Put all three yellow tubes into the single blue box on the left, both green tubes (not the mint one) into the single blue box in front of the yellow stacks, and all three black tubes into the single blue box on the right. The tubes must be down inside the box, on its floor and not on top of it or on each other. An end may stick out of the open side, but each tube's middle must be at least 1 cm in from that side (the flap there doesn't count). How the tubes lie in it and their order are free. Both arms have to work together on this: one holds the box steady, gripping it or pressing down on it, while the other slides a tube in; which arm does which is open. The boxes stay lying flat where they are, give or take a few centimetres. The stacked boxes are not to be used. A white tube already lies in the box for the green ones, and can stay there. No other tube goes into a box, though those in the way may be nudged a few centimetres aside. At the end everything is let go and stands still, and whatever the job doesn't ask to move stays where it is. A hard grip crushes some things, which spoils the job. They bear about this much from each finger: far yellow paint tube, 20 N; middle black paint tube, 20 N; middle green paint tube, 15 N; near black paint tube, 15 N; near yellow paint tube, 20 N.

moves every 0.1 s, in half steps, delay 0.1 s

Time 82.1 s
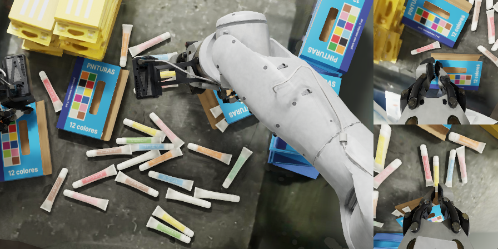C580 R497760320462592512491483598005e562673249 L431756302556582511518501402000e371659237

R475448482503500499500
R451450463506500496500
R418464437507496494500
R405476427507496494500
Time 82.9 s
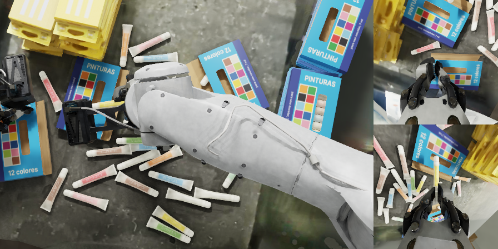C580 R473747302471593522488473596005e559671251 L431756302556582511518501402000e371658237

R420514425503496493500
R430514436502498495500
R451518452502498495500
R464522462e464522486
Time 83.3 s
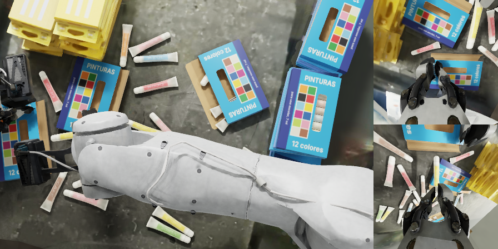C580 R457748290474593526485470594005e547674250 L431756302556582511518501402000e371658238

R486518478e483518488
R496510485
R502506495
R502506495
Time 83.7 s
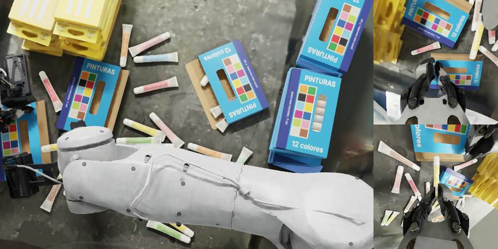C580 R454750287475593526484469594005e544676248 L431756302556582511518501402000e371658238

R502506495
R502506495
R502504496
hold
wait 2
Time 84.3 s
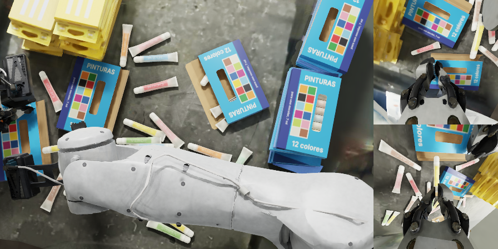C580 R454751286476594526484470594005e544676248 L431756302556582511518501402000e371658238

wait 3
R503510499
R504520500501498498500
R506524501
R504524500 L498502499
R499518497
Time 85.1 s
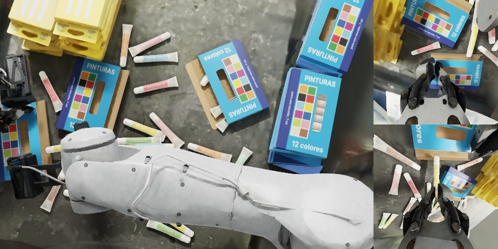C580 R455754287476594526484470594005e543677248 L431756302556582511518501402000e371658238

R495516496
R486512496
R483508495
R476504494e477514488
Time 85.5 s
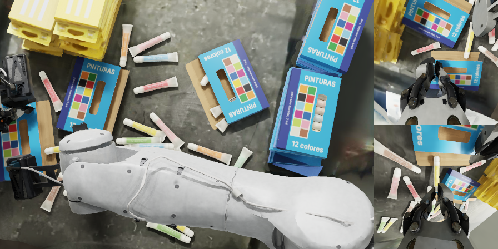C580 R453757287476594526484470594005e541678247 L431756302556582511518501402000e371658238

R472502494e473514486
R468506492499502508500
R470508493499500513500
R474510495497500512500
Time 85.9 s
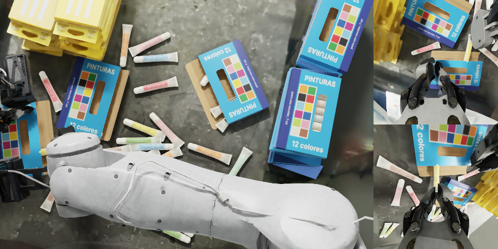C580 R447757286473593526484469594004e537680245 L431756302556582511518501402000e371658238

R474510495498500510500
R472506494499500508500
R470504493499500506500
R476504496
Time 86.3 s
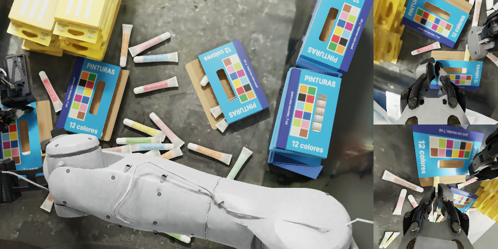C580 R442759285467591525487469594004e535681244 L431756302556582511518501402000e371657238

R482504496 Le501490507
R493502497e493512490 Le501490507
R497502497e501512492
R500502496
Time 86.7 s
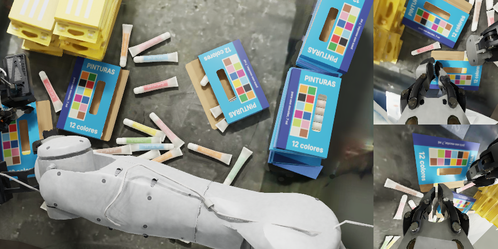C580 R438759285466591525487469594004e532682242 L431756302556582511518501402000e372656239

hold
hold
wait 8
R500500500499500502513 L500502500500500500490
R500500500499500502513
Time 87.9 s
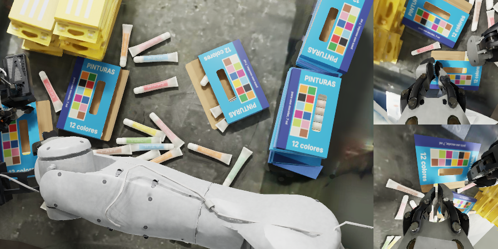C580 R438759284466591525487469594006e533683242 L432756302556582511518501402000e372656239

R509506504500502504509
R517510505500502509500
R525508507499502506500
R528504506
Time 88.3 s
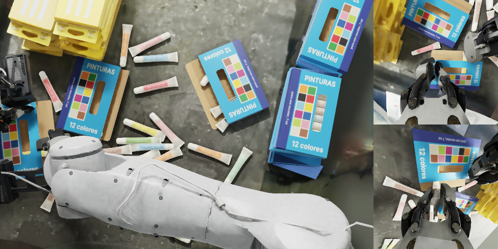C580 R441760285463589525489469594017e536684242 L432756302557582511518501402000e372656239

R514500502
R505498502
hold
hold
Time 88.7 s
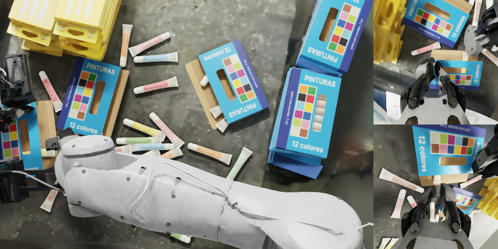C580 R443761285462589525489469595017e540685243 L432756302557582511518501402000e372656239

hold
hold
hold
hold
hold
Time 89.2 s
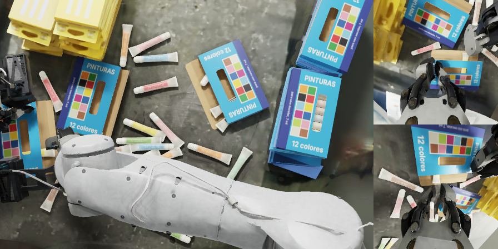C580 R444760285462589525489469594017e540685243 L432756302557582511518501402000e372656239

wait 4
R498502495499500502490
R496504489499500502490
R490504489500500500494
R483504490
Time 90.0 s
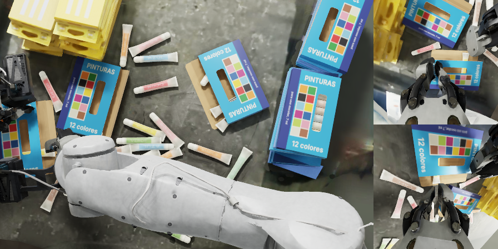C580 R443760285461589525490469595005e540685243 L432756302557582511518501402000e372656239

R484504493
R489502495
R512488508
R529472517
